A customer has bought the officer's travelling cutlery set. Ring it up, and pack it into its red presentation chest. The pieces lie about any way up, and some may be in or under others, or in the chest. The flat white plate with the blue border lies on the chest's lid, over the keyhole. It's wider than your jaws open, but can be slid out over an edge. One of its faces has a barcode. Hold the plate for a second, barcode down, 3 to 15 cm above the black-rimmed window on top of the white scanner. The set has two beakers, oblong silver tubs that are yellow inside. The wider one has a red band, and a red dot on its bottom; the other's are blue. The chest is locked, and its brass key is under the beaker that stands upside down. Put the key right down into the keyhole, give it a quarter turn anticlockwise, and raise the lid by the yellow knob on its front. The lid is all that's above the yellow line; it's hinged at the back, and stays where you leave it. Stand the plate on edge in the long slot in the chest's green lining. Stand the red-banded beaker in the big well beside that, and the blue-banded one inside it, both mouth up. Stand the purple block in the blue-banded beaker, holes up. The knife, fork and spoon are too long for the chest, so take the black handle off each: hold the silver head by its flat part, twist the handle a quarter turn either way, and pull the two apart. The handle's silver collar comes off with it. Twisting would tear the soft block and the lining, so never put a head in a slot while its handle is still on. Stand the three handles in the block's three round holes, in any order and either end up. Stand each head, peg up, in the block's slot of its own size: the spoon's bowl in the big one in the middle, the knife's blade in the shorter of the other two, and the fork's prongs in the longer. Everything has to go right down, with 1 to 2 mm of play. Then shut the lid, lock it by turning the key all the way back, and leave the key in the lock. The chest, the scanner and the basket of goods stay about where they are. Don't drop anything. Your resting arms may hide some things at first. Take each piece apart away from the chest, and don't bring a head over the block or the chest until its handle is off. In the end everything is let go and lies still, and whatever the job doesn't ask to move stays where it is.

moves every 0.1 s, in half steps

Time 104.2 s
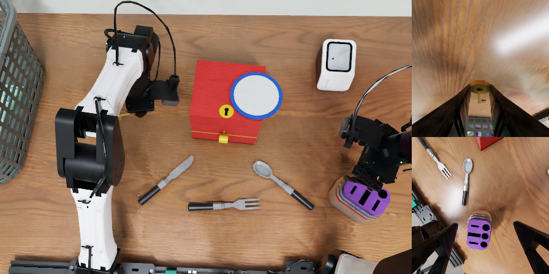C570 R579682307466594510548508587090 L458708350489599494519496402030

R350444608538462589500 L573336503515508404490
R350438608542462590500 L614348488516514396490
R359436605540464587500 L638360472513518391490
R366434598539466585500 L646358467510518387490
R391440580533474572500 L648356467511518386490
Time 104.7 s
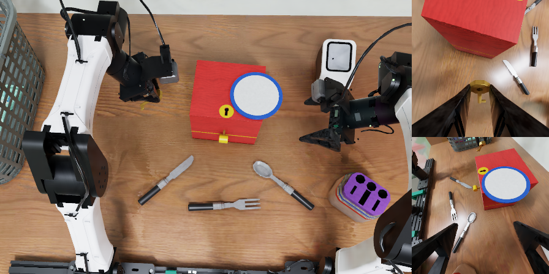C570 R554675327422562512522508597090 L476683348548588499510493401030

R413446559528480560500 L648352467513516386490
R446456535520488541500 L653362458509518391490
R471466518515492526500 L657374447505522398490
R484478509510496514500 L652404443499524413490
R489486507508498509500 L635424442491522427490
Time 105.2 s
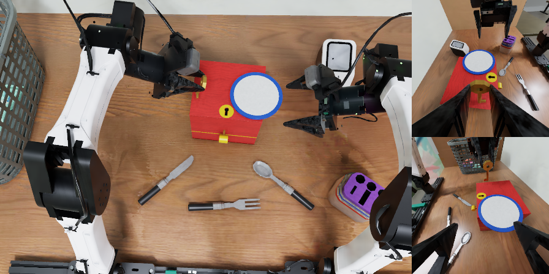C570 R546670332411545512515504599090 L504665345588547499495507400030

R492490506506498506500 L591456444480516447490
R492492504504498506500 L556480447472512463490
R492492504504498506500 L528508455474508477490
R492492504505498504500 L515524461478506484490
R492494504505498504500 L510504470485504489490
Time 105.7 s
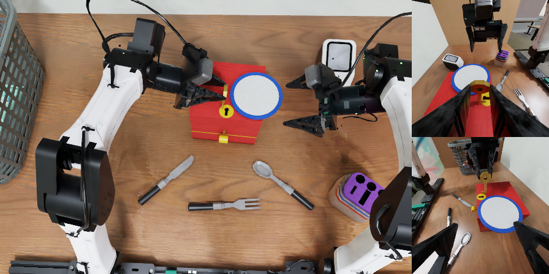C570 R546670333411544512515503599090 L513669341595532492491502400030

R492494504505498504500 L510476478493504489490
R492494504505498504500 L511466480497504491490
R492494504505498504500 L509468480496504492490
R493494502505498504500 L509470480496506492490
R493494502503498503500 L509472480496506492490
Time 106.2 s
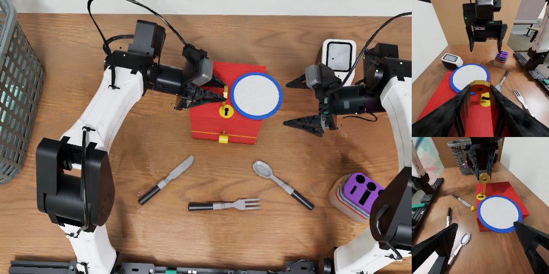C570 R546670333411544513515503599090 L513669341595531492492500400030

R493494502503498503500 L508472482499506491490
R493494502505498504500 L510470484501504492490
R493494502505498504500 L510470484501504492490
R493494502503498505500 L508472482499506491490
R493494502503498505500 L509472480498506493490
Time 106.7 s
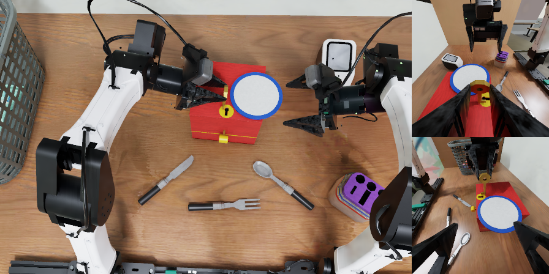C570 R546670333411544513515503599090 L513669341595531492492500400030

R493494502505498504500 L508472482499506491490
R492494504505498504500 L508470484501504492490
R493494502503498503500 L508470484501504492490
R493494502503498503500 L508472484501504492490
R493494502503498503500 L508472482499506491490
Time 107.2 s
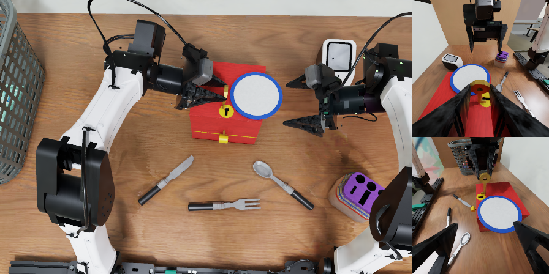C570 R546670333411544513515503599090 L514669341595531492492501400030

R493494502503498503500 L509474480498506493490
R493494502503498503500 L507472479498504493490
R493494502503498503500 L508472482499504491490
R495494503 L508472482499504491490
R499496504 L507474479496504492490
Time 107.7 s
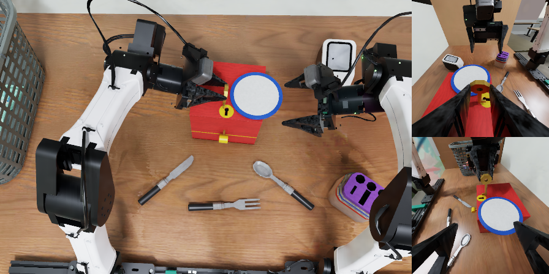C570 R545669333410543512515503599090 L514668341595530493492501400030

R499496504 L507476479496506492490
L508476477496506492490
L507476479498506493490
L506476481498506493490
L508474482498506493490
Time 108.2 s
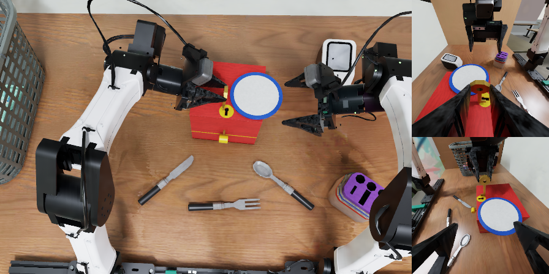C570 R545669333410543512515502599090 L513669341595531492492499400030

L508474484501506492490
L509472486503504492490
L509472486503504492490
L508474484501506492490
L508474482498506493490
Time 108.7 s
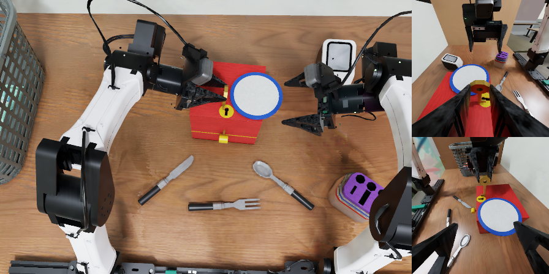C570 R545669333410542512515502599090 L513668341595531492492499400030

L508474482499506491490
L509472486501504492490
L509474486501504492490
L508474484501506492490
L508476482498506493490
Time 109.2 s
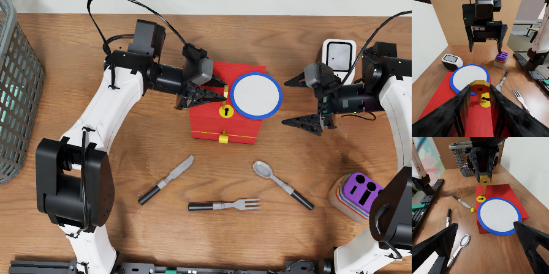C570 R545669333410542512514502599090 L514668341595531492492500400030

L508474482498506493490
L508474484501504492490
L509474486501504492490
L508474484501506492490
L507476479498506493490
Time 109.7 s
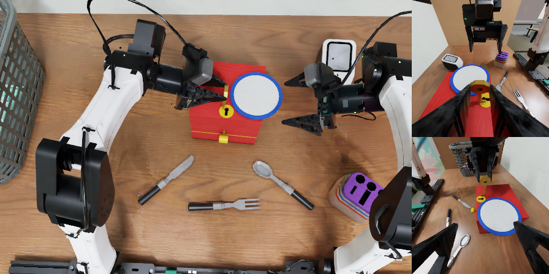C570 R545669333410542512514502599090 L514668341595531492492500400030

L508476482498506493490
L508474484501504492490
L508474484501504492490
L508474482498506493490
L507476479496506492490
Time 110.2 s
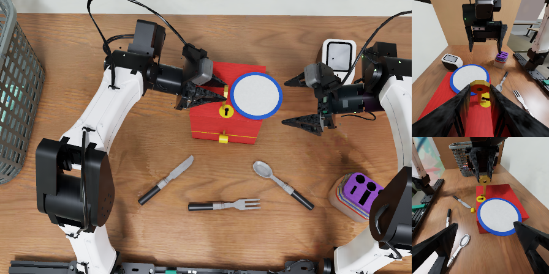C570 R545669333410542512514502599090 L514668341595531492492500400030

L508474482498504493490
L509474486501504492490
L508474484501506492490
L506476481498506493490
L508476482498506493490
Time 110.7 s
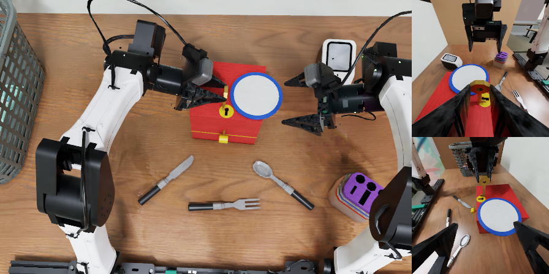C570 R545669333410542512514502599090 L513669341595531492492499400030

L510474484501504492490
L509474486501504492490
L508474484498504493490
L507476479496506492490
L507476479496506492490
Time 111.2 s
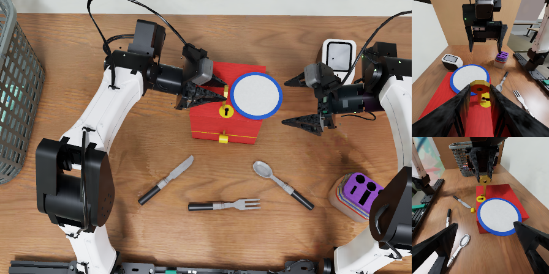C570 R545669333410542512514502599090 L514668341595531492492500400030

L508476482498506493490
L508474484501504492490
L508474484501504492490
L508474484500506494490
L507476479496506492490
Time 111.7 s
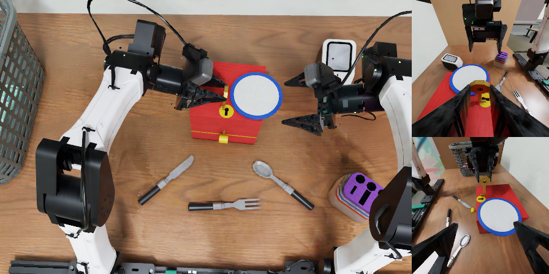C570 R545669333410542512514502599090 L514668341595531492492499400030

L508474484501504492490
L509474486503504492490
L508476482498504493490
L507476479496504492490
L507476479496504492490
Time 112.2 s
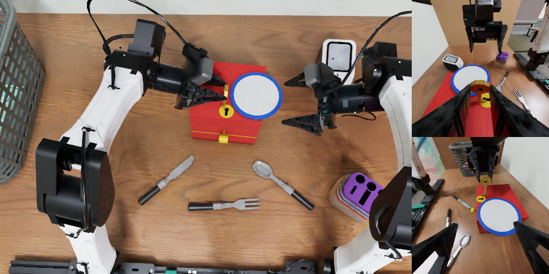C570 R545669333410542512514502599090 L514668341595530493492501400031

L507478479496506494490
L507478479496506494490
L506476481498506493490
L509474486503504492490
L509474486503504492490
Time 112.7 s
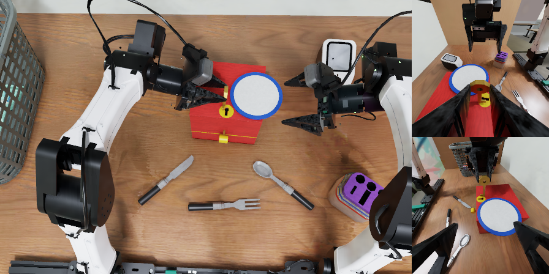C570 R545669333410542512514502599090 L514668341595531492492500400030

L508474484501504492490
L506476481498504493490
L506476481496506492490
L507476479496504492490
L508476482498504493490
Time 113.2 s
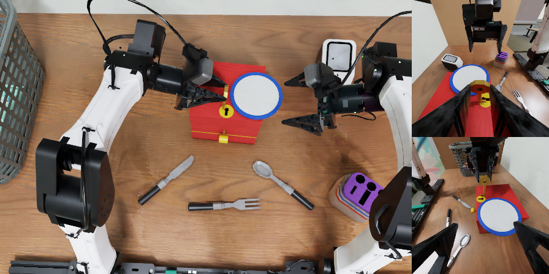C570 R545669333410542512514502599090 L514668341595530492492501400031

L508476482498504493490
L507478479496506492490
L507478479496506492490
L513464481498510487490
L518450485502516482490
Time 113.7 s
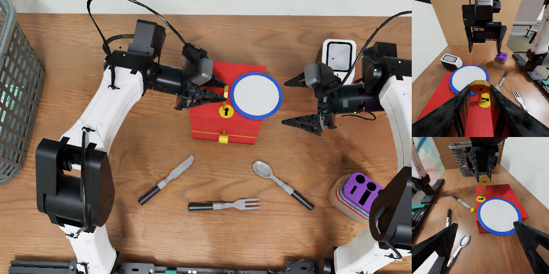C570 R545669333410542512514502599090 L514667340595530491491499400031

L517460487501514484490
L513482492503510486490
L508510490494506492490
L505518491491504495490
L504524489489504496490
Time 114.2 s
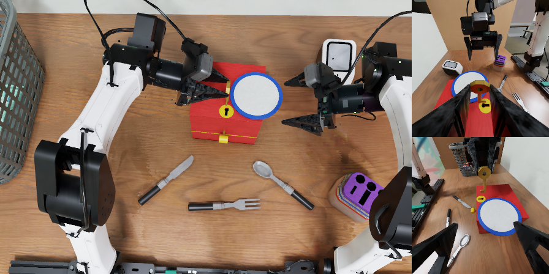C570 R545669333410542512514502599090 L514663340596527490488503401031

L502530488486502497490
L501528490488502498490
L503522491488504498490
L503516491488504498490
L504514493491502497490
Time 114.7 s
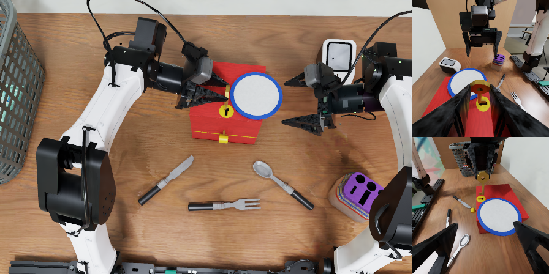C570 R545669333410542512514502599090 L514666340596527489488501401031

L504508495495502496490
L504506493493502496490
L504508489491502497490
L504508489489502496490
L502508488488502498490
